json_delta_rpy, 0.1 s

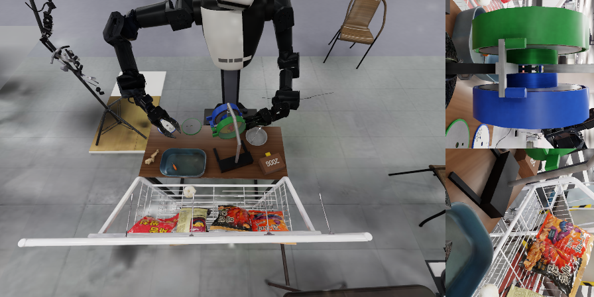R 471 -299 185, 57 69 -44, 75 -66 -6, 32. L 418 41 168, 29 -95 -14, -96 -29 0, 11. Camera 955 -73 953, -46 1 -89, 3 100 0

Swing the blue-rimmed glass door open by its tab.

{"right": {"position": {"x": -13.2, "y": 17.7, "z": 13.2}, "rotation": {"roll": 2.2, "pitch": -1.9, "yaw": 4.8}}, "left": {"grip": 0.00}}
